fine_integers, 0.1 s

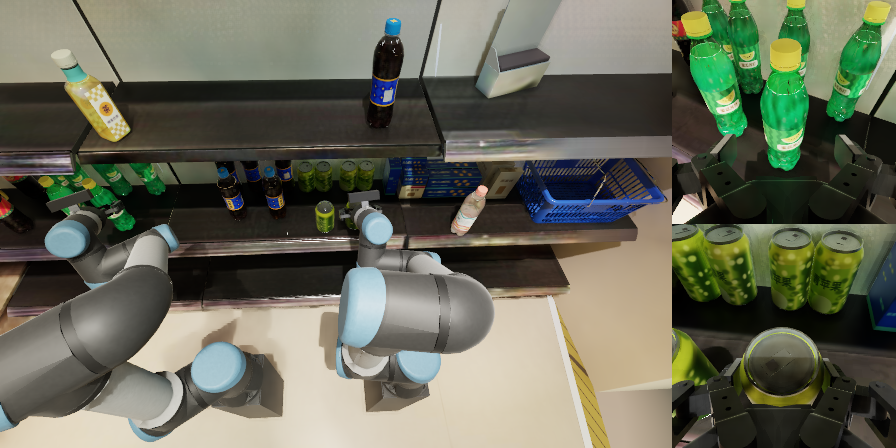R 487 -132 94, 74 9 -66, 13 -99 0, 63. L 435 650 191, 74 36 -57, 44 -90 1, 85. Camera -168 -19 960, 57 -4 -82, -5 -100 2
48749,-13158,9374,-28152,-1805,-12641,6263,43533,65042,19099,-25463,-5996,-13338,8488

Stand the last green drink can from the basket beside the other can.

48766,-13160,8828,-28147,-1808,-12633,8453,43536,65042,19099,-25474,-6008,-13342,8500
